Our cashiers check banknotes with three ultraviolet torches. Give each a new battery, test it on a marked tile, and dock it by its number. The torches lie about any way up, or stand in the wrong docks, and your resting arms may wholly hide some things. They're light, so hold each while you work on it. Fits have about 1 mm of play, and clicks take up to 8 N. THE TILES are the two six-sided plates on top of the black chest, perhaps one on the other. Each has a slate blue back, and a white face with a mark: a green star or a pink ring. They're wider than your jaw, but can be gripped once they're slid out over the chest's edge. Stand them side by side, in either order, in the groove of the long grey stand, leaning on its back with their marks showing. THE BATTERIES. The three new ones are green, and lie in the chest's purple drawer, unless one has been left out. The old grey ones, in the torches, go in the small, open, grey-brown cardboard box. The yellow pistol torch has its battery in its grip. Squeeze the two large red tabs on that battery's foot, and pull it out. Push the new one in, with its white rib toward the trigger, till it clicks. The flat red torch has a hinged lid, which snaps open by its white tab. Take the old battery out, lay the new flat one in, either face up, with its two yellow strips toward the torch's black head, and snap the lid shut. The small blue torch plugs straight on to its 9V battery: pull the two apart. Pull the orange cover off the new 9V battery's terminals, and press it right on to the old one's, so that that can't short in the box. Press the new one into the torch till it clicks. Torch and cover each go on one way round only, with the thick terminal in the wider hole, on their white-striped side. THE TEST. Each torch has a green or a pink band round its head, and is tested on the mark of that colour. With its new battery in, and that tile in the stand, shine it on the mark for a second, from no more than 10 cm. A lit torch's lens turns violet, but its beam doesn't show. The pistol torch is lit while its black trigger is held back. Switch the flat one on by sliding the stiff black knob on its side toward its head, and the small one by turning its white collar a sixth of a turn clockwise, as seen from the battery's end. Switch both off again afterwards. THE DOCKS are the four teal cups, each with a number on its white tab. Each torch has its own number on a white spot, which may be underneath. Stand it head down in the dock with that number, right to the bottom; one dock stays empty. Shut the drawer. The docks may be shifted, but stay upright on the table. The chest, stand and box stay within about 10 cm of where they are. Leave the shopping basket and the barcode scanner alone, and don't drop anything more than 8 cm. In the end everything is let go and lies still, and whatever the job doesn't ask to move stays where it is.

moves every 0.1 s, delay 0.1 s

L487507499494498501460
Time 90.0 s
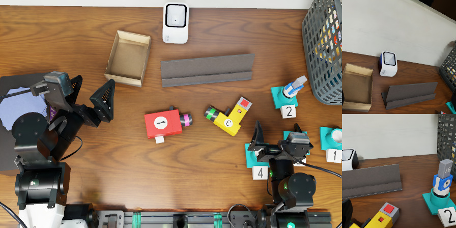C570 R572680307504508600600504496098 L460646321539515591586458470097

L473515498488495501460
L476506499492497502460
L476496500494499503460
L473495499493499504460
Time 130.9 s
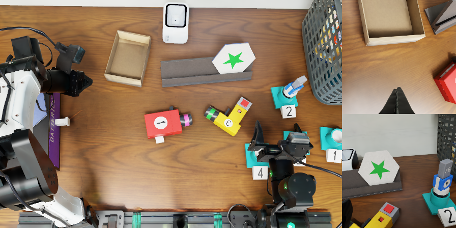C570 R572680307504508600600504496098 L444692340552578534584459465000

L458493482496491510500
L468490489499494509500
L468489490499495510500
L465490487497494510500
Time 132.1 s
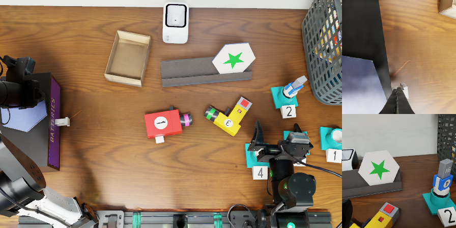C570 R572680307504508600600504496098 L412692328530591530595470497000

L457501481491491509500
L467500485493494508500
L468500485492494508500
L466500484491493507500
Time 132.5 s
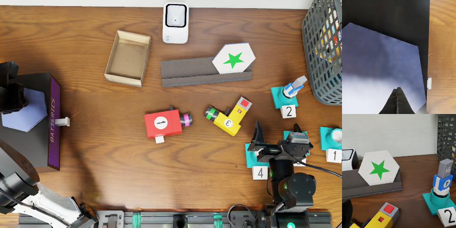C570 R572680307504508600600504496098 L400692324522594526597475509000

L460501482491491508500
L468501484492493507500
L474500485492494506500
L477499487493495506500
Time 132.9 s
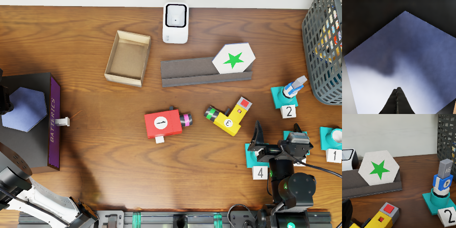C570 R572680307504508600600504496098 L391693321516596521597480517000

L477499487494494506500
L480499487494495505500
L484499489494495504500
L486499491495496504500
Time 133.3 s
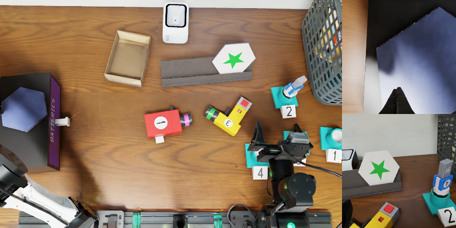C570 R572680307504508600600504496098 L384693318511598518596485523000

L488499491495497503500
L489498491495497503500
L489498491495497503500
L489498491496497503500
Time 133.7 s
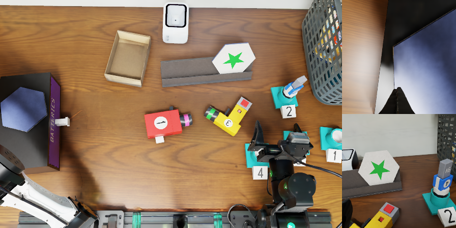C570 R572680307504508600600504496098 L380694317509598515596487527000

L492498492496497503500
L494498493497498503500
L497498494497499502500
L498498495497499502500
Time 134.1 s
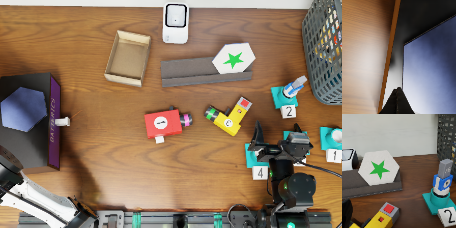C570 R572680307504508600600504496098 L378694316508599514595488528000

L497498495497499502500
L497498495497499502500
L498499496
L499499497
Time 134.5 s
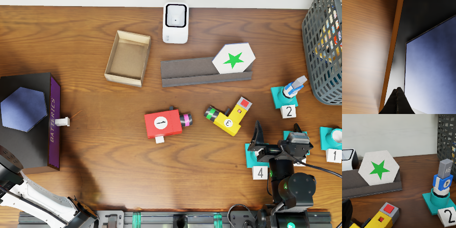C570 R572680307504508600600504496098 L378693316507599513595490529000

L500499498
hold
hold
hold
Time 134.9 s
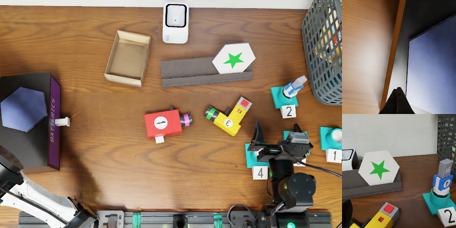C570 R572680307504508600600504496098 L378693315506599512595491530000

L501502500
L501505500
L501507499
L502510498
L503513497
L504514495
L504513496
L503513496
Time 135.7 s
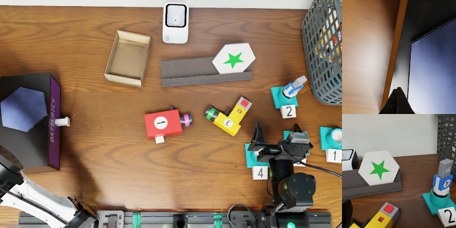C570 R572680307504508600600504496098 L378696315506599512595491530000

L503511496
L504512496
L503513496
L504514496
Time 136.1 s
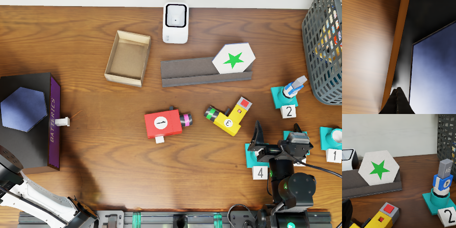C570 R572680307504508600600504496098 L378698315506599512595491530000

L504514496
L504514496
L504515497
L500500500500500500500
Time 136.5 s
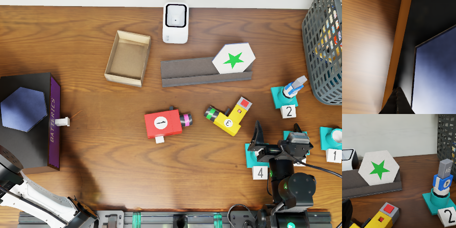C570 R572680307504508600600504496098 L378700315506599512595491530000

hold
L500499500
hold
L504499504
L509500506
L517500509
L524500510
L523500508
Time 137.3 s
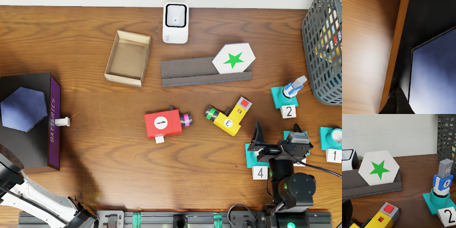C570 R572680307504508600600504496098 L379700316505599511595492531000

L523500506
L522500506
L522500506
L521500506
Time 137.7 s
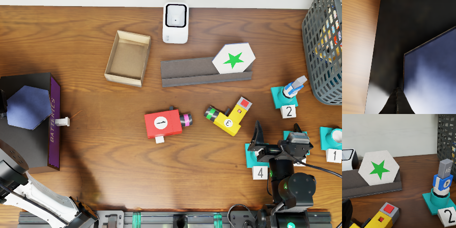C570 R572680307504508600600504496098 L383700318504599511595493531000

L518500504
L518500504
L518500504
L519500504
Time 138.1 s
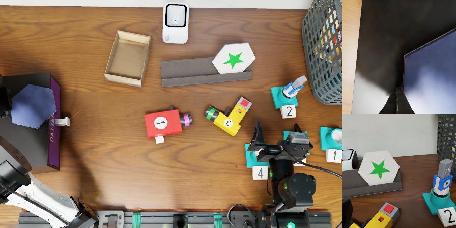C570 R572680307504508600600504496098 L386700320504599510595493531000

L518500504
L516500503
L514500502
L512500501
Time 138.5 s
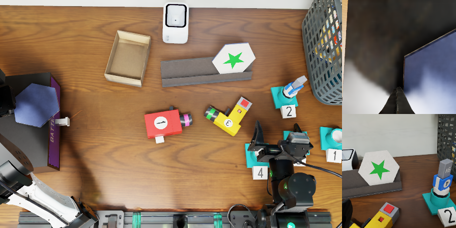C570 R572680307504508600600504496098 L388700321503599510595493532000

L512500501502502498500
L512500501502502498500
L512500501502502498500
L510500502
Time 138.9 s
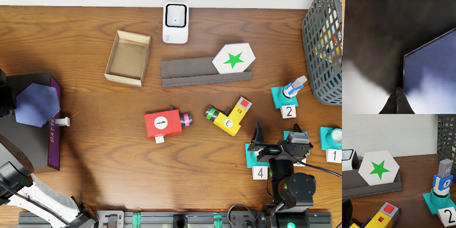C570 R572680307504508600600504496098 L388700320503599511595493531000

L507500502
L504500501
L503500501
hold
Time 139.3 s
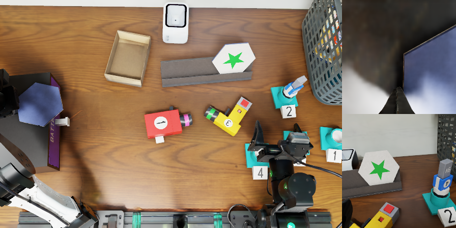C570 R572680307504508600600504496098 L390700321505599512595492530000

hold
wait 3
L500488499500500502500
L500476498500501503500
L505469498501505510500
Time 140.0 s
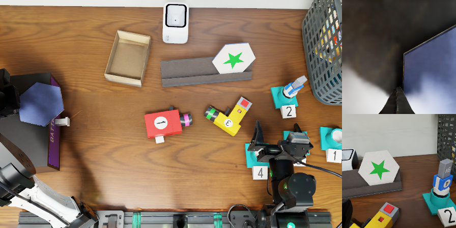C570 R572680307504508600600504496098 L392699321506599511595491530000

L506464501504508518500
L510466498503511523500
L510474493501511525500
L507481490498510525500
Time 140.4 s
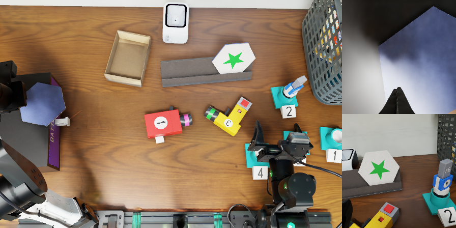C570 R572680307504508600600504496098 L399689322495598518598501520000

L505483490497510526500
L504483490498509527540
L504483491499509527540
L504485490499509528538
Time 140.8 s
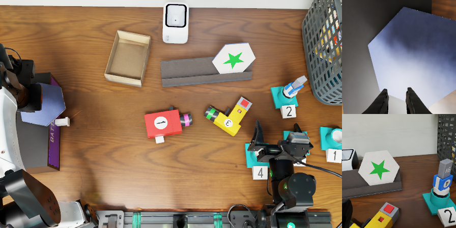C570 R572680307504508600600504496098 L406684321476594523597523507028

L503487491498509528517
L503491490498508528508
L502493491498507528500
L503496491499507529500
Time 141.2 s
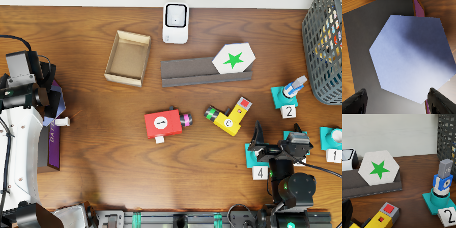C570 R572680307504508600600504496098 L413682320459586531589544494055

L502498492499507529500
L502501491499507529500
L502503491499506529500
L503505491500506530500
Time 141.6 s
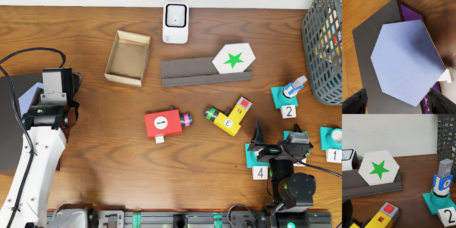C570 R572680307504508600600504496098 L420684320446573541575564485055

L503506492500506530500
L502505491499505529500
L499503491499503526500
L497500492500501523500
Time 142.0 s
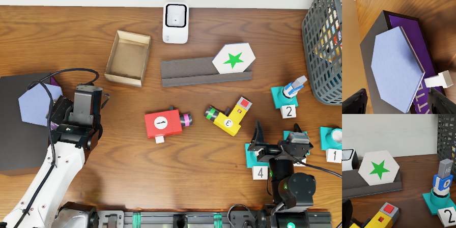C570 R572680307504508600600504496098 L426690319437558552557580479055

L493496493499499518500
L493495494499498516500
L494495496500498515500
L496498495500499515500
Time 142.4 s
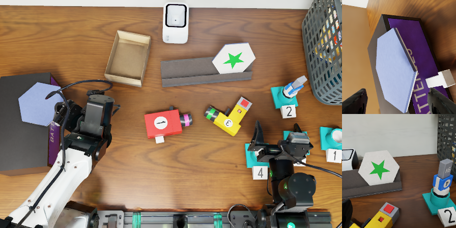C570 R572680307504508600600504496098 L428691319433550556545586477055

L496499495499499514500
L496500495499499514500
L496500496499499514500
L494500495498497513500
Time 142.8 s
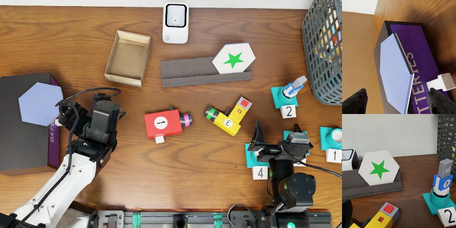C570 R572680307504508600600504496098 L430692319433543560538590478055

L492499495497496511500
L491496496498495508500
L491496497499495507500
L491496497499495506500
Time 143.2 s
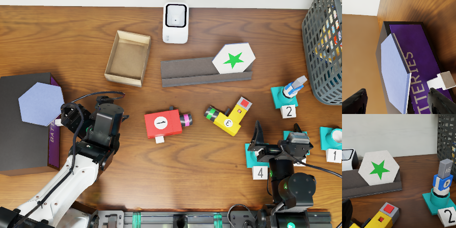C570 R572680307504508600600504496098 L431693318431540560533591476055

L491496497499496506500
L493496498499496505500
L495497498500497504500
L497497499
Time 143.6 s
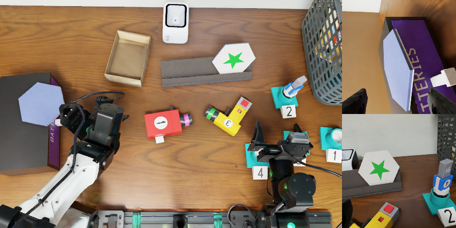C570 R572680307504508600600504496098 L429693317428538558530592476055

L498497500
L500498501
hold
L501499502
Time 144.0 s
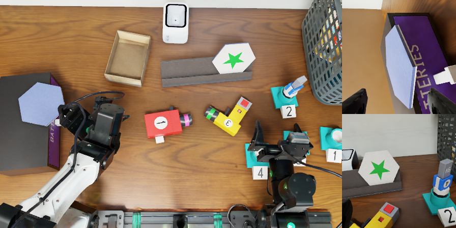C570 R572680307504508600600504496098 L429692317427537557528593476055

hold
hold
L501499502
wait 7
L500508504505500506500
L499517507511500512500
L489529499503499517500
L482534490492497520500
L482526492489498518500
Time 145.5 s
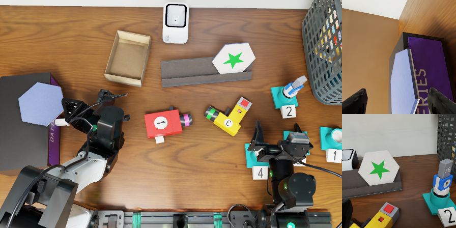C570 R572680307504508600600504496098 L430694325426519565525597500055

L484520490488497514500
L485516491486498510500
L486510493490498506500
L487508496494499504500
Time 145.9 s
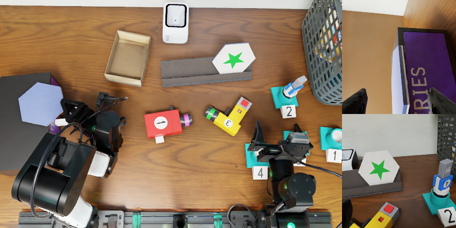C570 R572680307504508600600504496098 L426698325423514562514599496055

L490509498495500503500
L491510499494501502500
L491509501494502501500
L493507502496502500500
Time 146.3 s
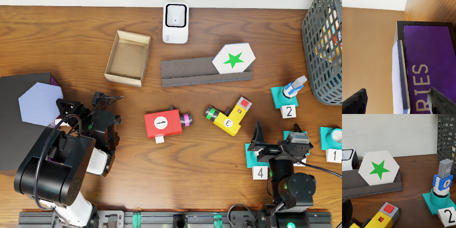C570 R572680307504508600600504496098 L423698325421513561512599494055

L496506501497502500500
L499504501498502500500
L499503500
L499504500
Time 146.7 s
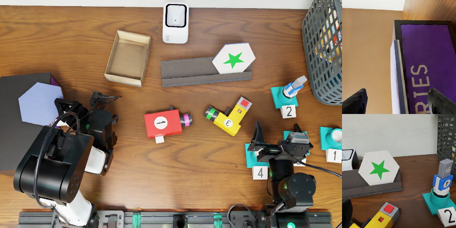C570 R572680307504508600600504496098 L422699326422514561512599492055

L499504499
L499503499
L499502499
L499502498
